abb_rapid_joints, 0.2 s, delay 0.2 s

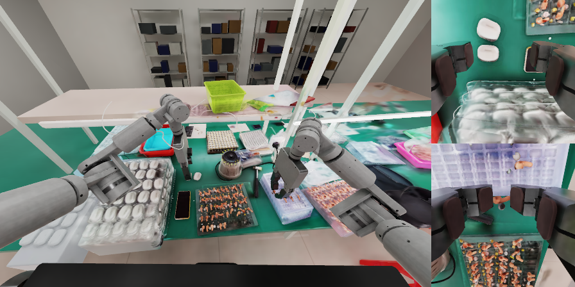R joints 150 -75 41 91 57 -119 -41, 478 -336 92, -1 0 -100, -99 -10 1, 26. L joints -147 -98 140 -68 -39 107 31, 600 167 136, 4 -5 -100, -100 -7 -4, 102. Torso joints 330. Base. Camera 60 -1 818, 76 1 -65, 1 -100 0
T_ROB_R: MoveAbsJ [149.9,-75.0,40.7,90.9,57.3,-118.6,-41.3], vmax, fine, tool0;
T_ROB_R: g_MoveTo 25.9;
T_ROB_L: MoveAbsJ [-146.9,-97.7,140.1,-68.1,-39.5,106.7,30.6], vmax, fine, tool0;
T_ROB_L: g_MoveTo 101.7;
Set_torso [330.5];
Set_base [0.0,0.0,0.0];

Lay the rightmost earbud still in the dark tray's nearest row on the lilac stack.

T_ROB_R: MoveAbsJ [150.5,-70.8,41.8,83.5,55.7,-113.4,-54.9], vmax, fine, tool0;
T_ROB_R: g_MoveTo 25.6;
T_ROB_L: g_MoveTo 101.4;
Set_base [0.0,0.0,-0.1];
